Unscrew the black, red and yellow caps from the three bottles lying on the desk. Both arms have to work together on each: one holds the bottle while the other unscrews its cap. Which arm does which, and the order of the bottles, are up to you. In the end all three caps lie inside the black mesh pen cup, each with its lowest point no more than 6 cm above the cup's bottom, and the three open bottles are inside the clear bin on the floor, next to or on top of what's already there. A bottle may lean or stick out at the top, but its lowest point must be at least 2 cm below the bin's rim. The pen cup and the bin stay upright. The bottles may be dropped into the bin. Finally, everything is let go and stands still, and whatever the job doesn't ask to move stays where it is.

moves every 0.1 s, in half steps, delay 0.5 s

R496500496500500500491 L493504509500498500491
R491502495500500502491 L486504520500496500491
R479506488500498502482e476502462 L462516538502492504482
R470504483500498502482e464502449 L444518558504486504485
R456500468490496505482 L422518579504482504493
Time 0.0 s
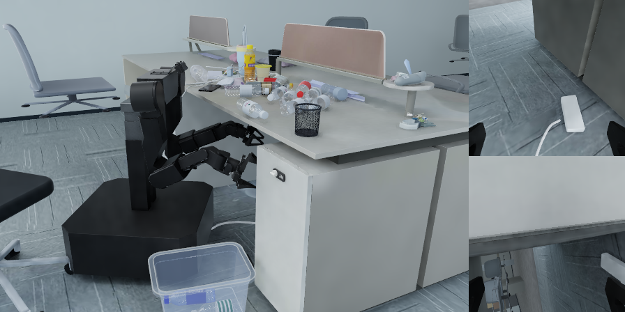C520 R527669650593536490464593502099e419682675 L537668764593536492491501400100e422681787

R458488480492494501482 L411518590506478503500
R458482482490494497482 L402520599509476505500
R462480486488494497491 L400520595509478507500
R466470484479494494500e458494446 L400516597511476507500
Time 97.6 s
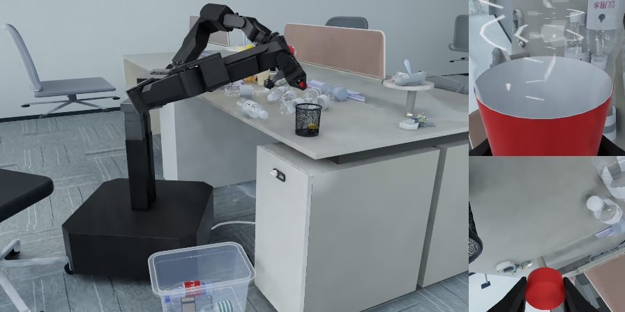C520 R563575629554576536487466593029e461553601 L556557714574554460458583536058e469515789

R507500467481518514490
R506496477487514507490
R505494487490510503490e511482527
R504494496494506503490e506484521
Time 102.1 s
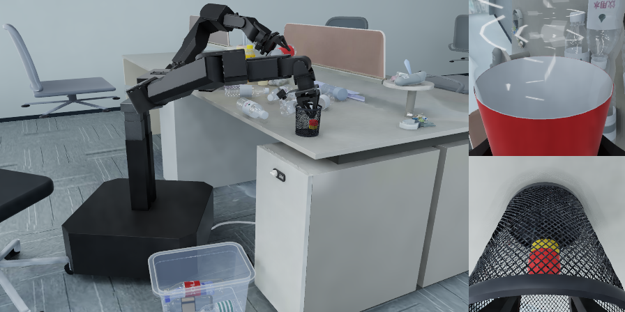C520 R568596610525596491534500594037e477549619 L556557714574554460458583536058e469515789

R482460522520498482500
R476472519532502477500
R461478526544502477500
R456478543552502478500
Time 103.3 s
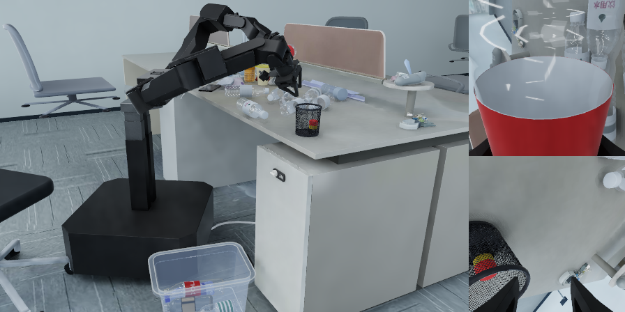C520 R556578628550576541533440573043e457552599 L556557714574554460458583536058e469515789

R449476554558504514500
R450472556558504516500
R452470557556506520500
R454468561555508524500
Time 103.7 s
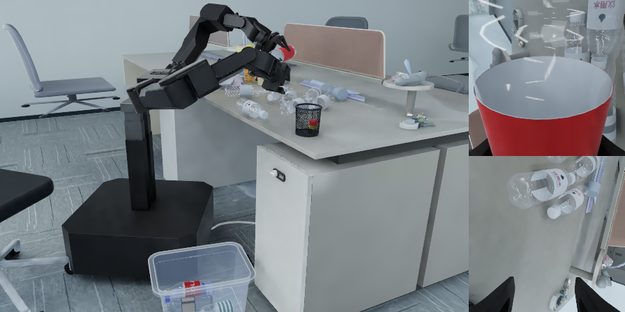C520 R545575644550548572538413531049e449565590 L556557714574554460458583536058e469515789

R457464567551508529500
R457466571550504531500
R465470566539502526500
R471478563529502525500
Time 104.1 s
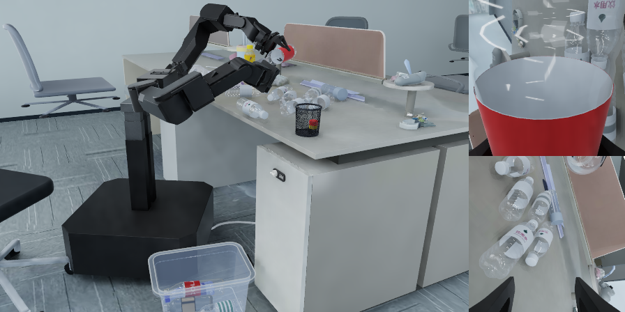C520 R536569658548518586553416488049e446574586 L556557714574554460458583536058e469515789

R488480560520502518500
R497490567511498511500e544510517
R513492565505496508500e555510524
R518492558
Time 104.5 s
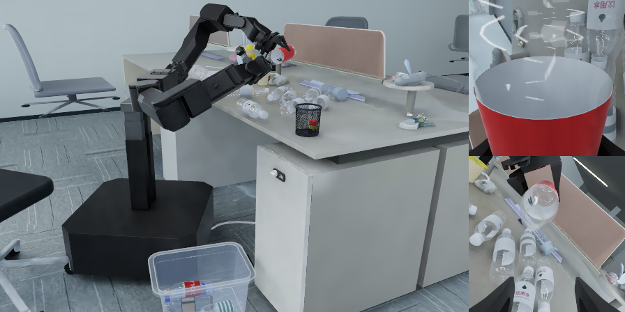C520 R531561669552497585566438457049e446577585 L556557714574554460458583536058e469515789

R520486534
R518486516
R514488499502506496500
R508490497
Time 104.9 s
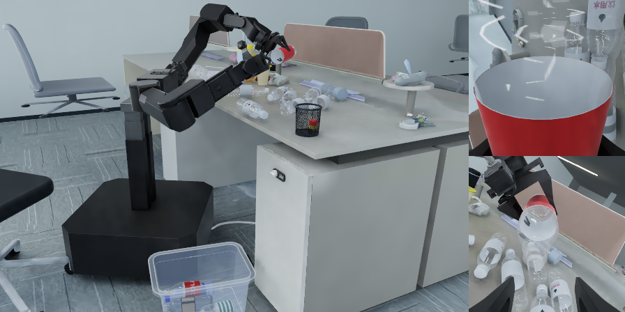C520 R531559682555493583573455448049e452578588 L556557714574554460458583536058e469515789

R502492498
R500492498
R500492498500500498491
R500492498500500498491
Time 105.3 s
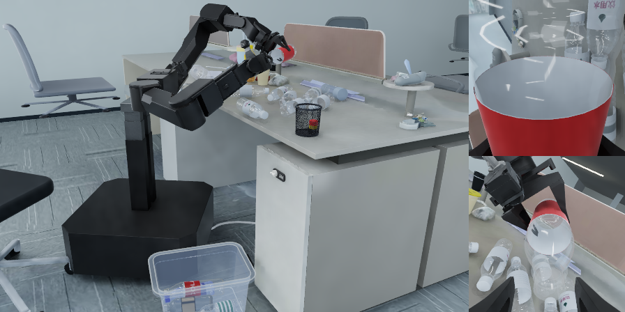C520 R534558688554492584573455448049e458579591 L556557714574554460458583536058e469515789

R500492498500502498482
R502494498500500498482
R500496500500500500482
R502496498500502500485
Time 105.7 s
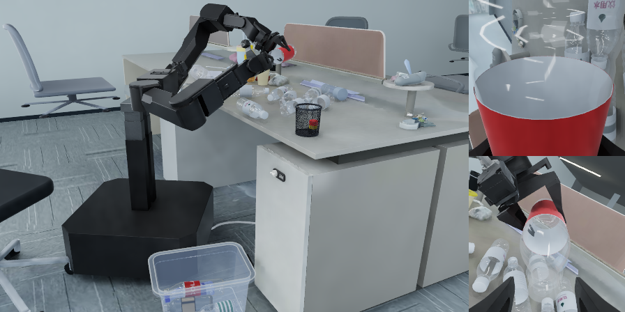C520 R534558687555492583573455448045e458579591 L556557714574554460458583536058e469515789

R500496498500500500491
R500496498500500500491
R502496498500500500491
R502496498
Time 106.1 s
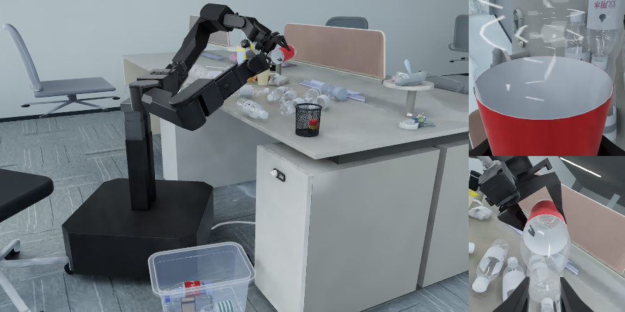C520 R534558688554492584573455448023e458579591 L556557714574554460458584535058e469515789

R502496498
hold
hold
L500502500500500498528
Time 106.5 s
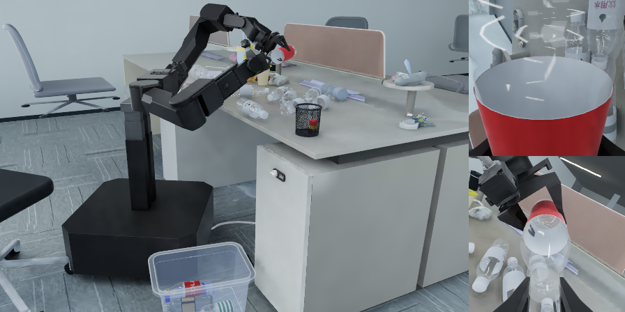C520 R534558687554492584573455448023e458579591 L556557714574554460458584535058e469515789

L500502498500500498528
L498504498500500500519
R498504502 L498504498
R498504502 L498504498
R498504502 L498502498
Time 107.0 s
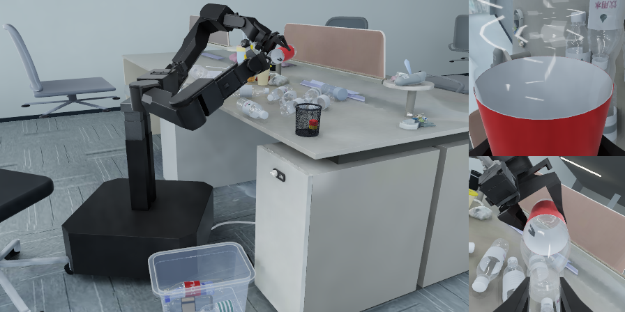C520 R534558687554492584573455448023e458578591 L556557714574554460458584535062e469515789

R498504502
R493506493 L496500502
R488506481 L497498506
R473508455 L494490517
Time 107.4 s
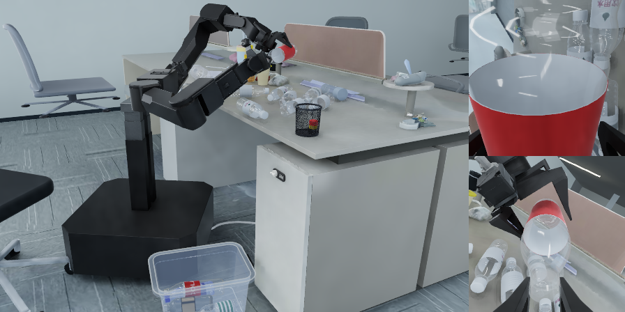C520 R535557687555492583572455448023e458578591 L556557714575553460459584535084e469515789

R458508428 L491482525
R432508407496506504490 L486470538
R414514407493506511490 L482466542
R394512409489506511490 L483466544
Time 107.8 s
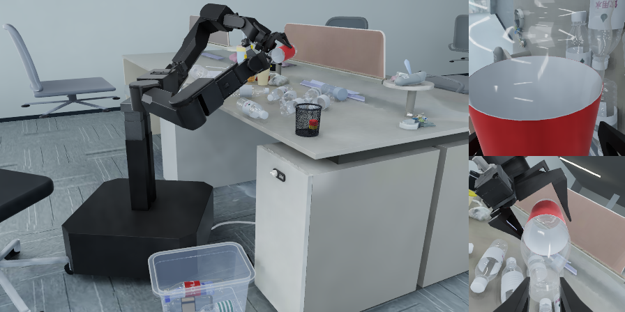C520 R534557687554492584573455449023e455578589 L555558714574554460459584535084e469515789

R388508415487508511490 L483468544
R383506422487510509490e351514482 L486474540
R381514426489510511490e349518494 L490476537
R382526428491510513490 L493482529
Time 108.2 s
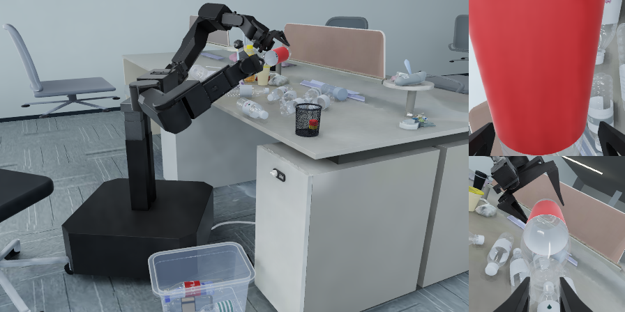C520 R522560671555497583575458449023e439579583 L553554719574554460458584535084e466514793

R386534428491512513490 L494484523
R386538432491514513490 L496490517
R389542435491516513490 L498492514
R393558439491518513490 L499494512
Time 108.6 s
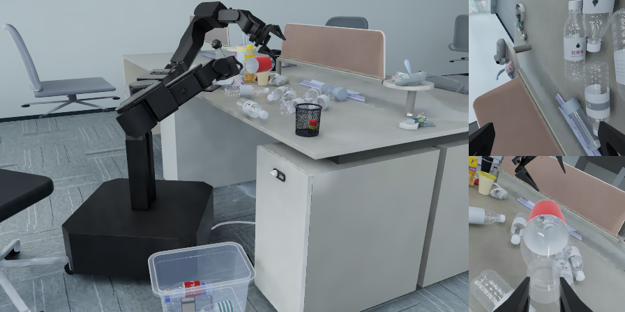C520 R499560655559508581576461448023e410581579 L549549726574554460458584535084e461513799

R399572440492520515490e352488584 L501496510
R408592445492522519490e369490588 L501496508
R416600449492522521490 L501496508
R423606460494520517490 L501496506
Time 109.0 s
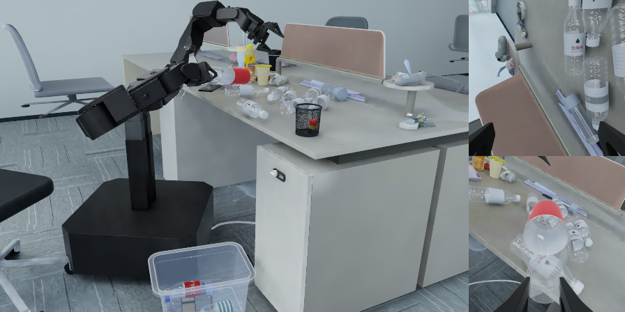C520 R479566643563517576576465446023e383583584 L548547728574554460459584535084e459513801

R431610461496522515490 L500498504
R440616468498520514490
R449620471498520514490
R459620478499520512490
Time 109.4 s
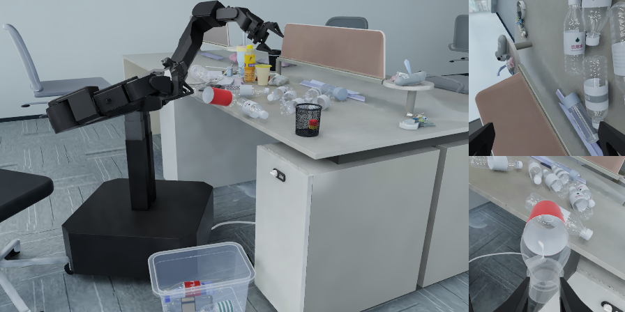C520 R457584629570532564572468438023e354584601 L548547729574553460459584535084e459513801

R465624478499520510490
R476626482501520512490e479574548
R486626481501522512490e487570544
R488630485501522514490
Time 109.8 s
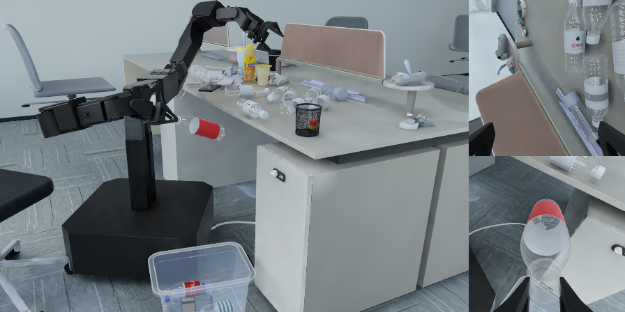C520 R446608620574544551565471430023e341594613 L548547729575553460459584535084e458513801

R498628484503524510490
R505632487503524514490
R509634489504524516490e515574531
R513632493506522515490e521570526
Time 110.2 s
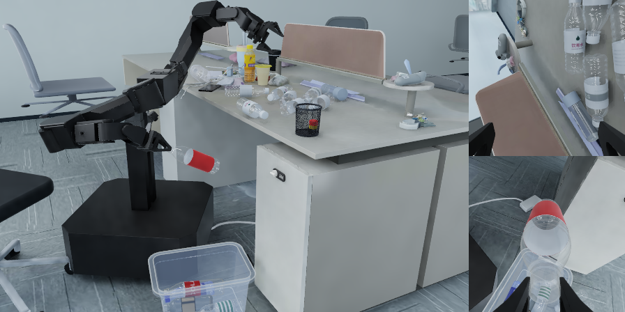C520 R441635615575554538558473423023e338610622 L548547729575553460459584535084e458513802

R512630495506520517490
R513618493506520515490
R512604499507516513490
R506588501505510512490e536576540
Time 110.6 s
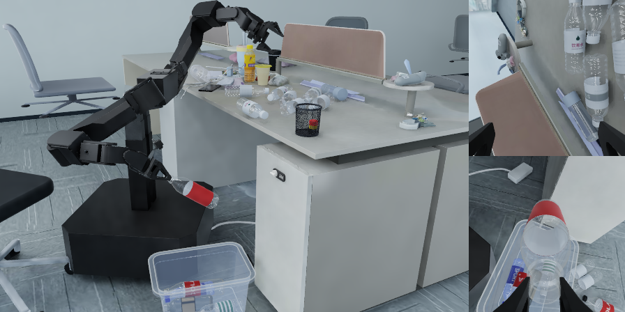C520 R441658611575561525548475416023e339625628 L548547729575553460459584535084e458513802

R507574505507508507490e537578548
R506582501504510500490
R496598502
R495606511510504501490
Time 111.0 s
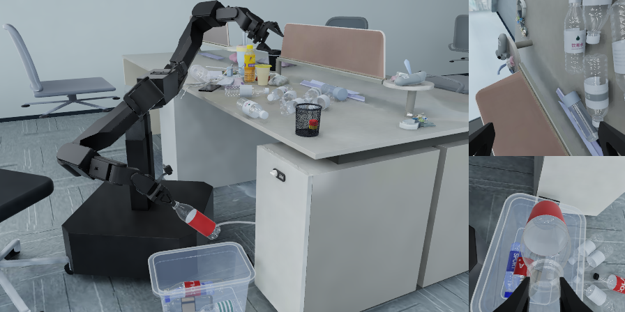C520 R444682608570570515540480410023e344638632 L548547729575553460459584535084e458513802

R498608514510502501490e538548532
R497592510506504501490e533542531
R504572516510506499490
R495552511
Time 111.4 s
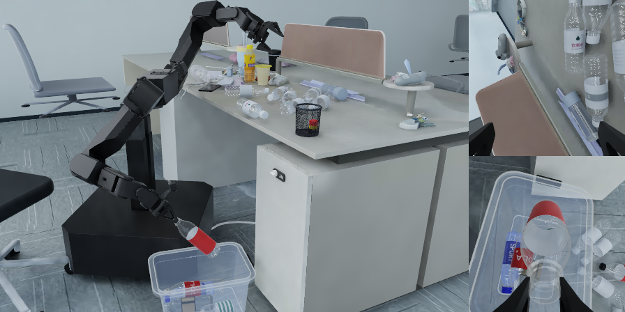C520 R446698607567573512537480409023e352651638 L548547729575553460459584535084e458513802

R493540511e518520520
R499520508e517522524
R509504505504506496490
R499504508
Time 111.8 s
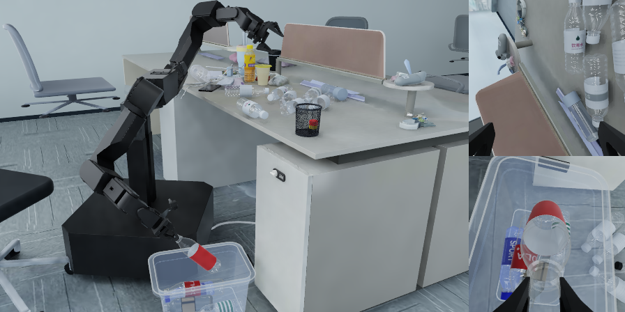C520 R446716607568572513536482408023e358659643 L548547729575553460459584535084e458513802

R495504509
R495506509502502500538
R495506511502502500538
R497504508502500500527
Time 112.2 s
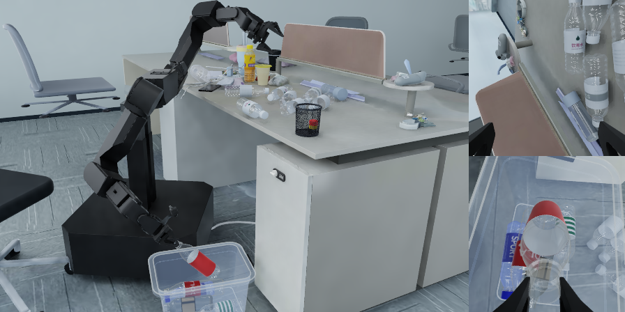C520 R446721608567573514537483409023e360661644 L548547729575553460459584535084e458513802

R498502504500500500507
hold
hold
hold
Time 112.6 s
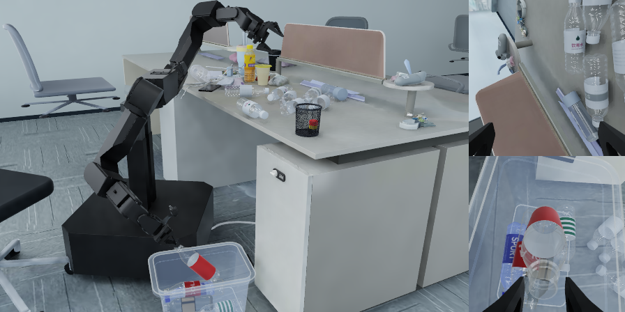C520 R445722608567573514536484408042e360662645 L548547729575553460459584535084e458513802

hold
hold
hold
hold
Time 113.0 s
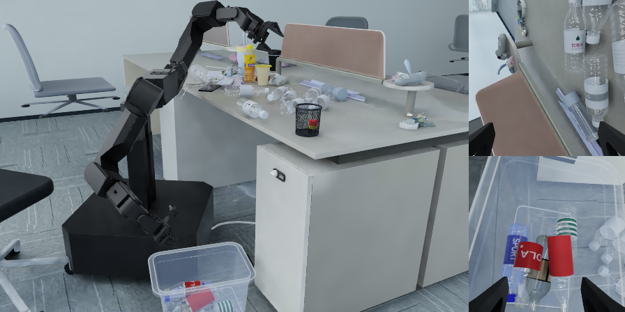C520 R445722609567573514536484408059e360662645 L548547729575553460459584535084e458513802

R498490498
R496478498
R494446497e501508524
R489422495e497506526
R497402486495502494500
R495398487494500497500
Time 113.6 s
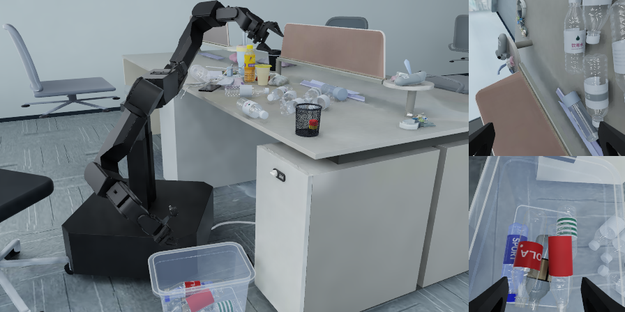C520 R445722609567573514536484408059e360662646 L548547729575553460459584535084e458513802

R498412484493502495500e468468481
R501432488495500494500e445444460
R478466504497490508500
R499468492494496501500
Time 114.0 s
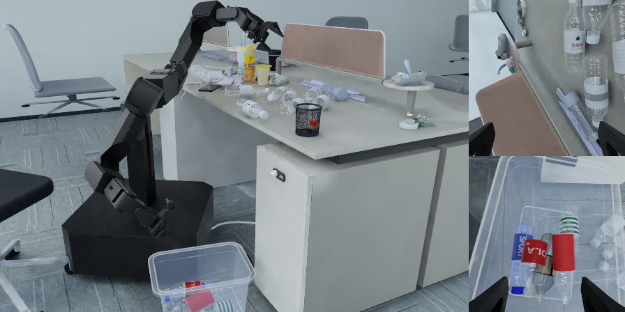C520 R441713610565574516536488408059e359662649 L548547729575553460459584535084e458513802

R512476497496496496500e490482479
R510486495e492484479
R502492500498494502500
R508490497
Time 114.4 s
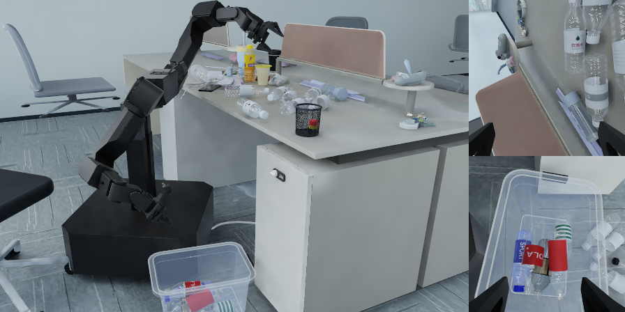C520 R439698609567573514534487407059e354657648 L548547729575553460459584535084e458513802

R508492497
R506494497
R502496500
hold
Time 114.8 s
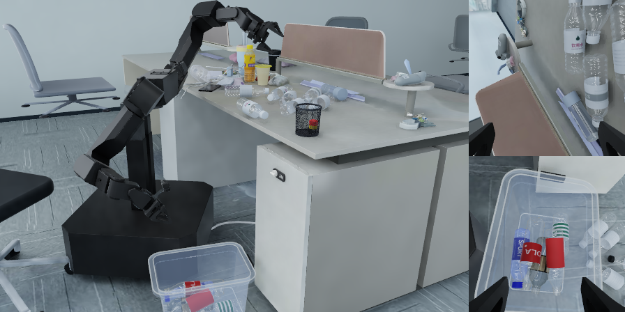C520 R439695608567573513534486407059e351654646 L548547729575553460459584535084e458513802

hold
hold
hold
hold
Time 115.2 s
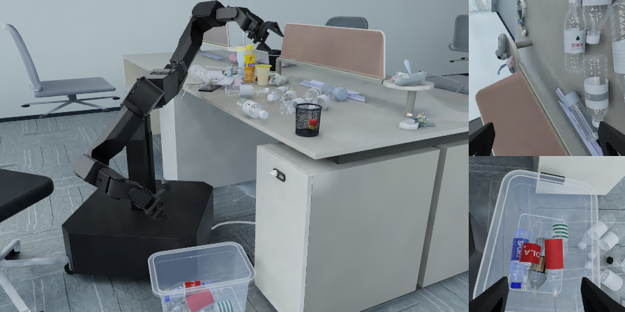C520 R440695608567573514535485408059e351653645 L548547729575553460459584535084e458513802

hold
hold
hold
hold
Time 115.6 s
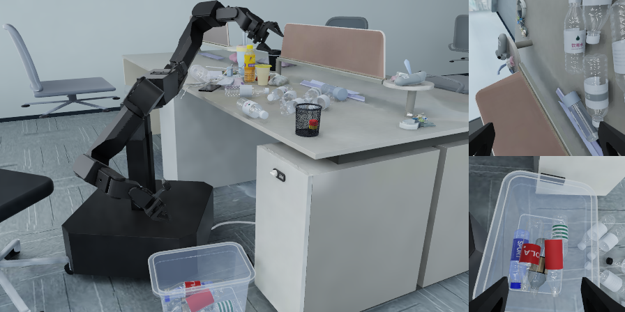C520 R440694608567573514535485408059e351653644 L548547729575553460459584535084e458513802

hold
hold
hold
hold
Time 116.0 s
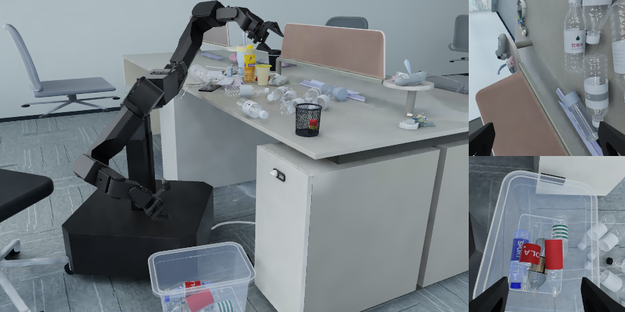C520 R440694608567573514535485408059e351653644 L548547729575553460459584535084e458513802

hold
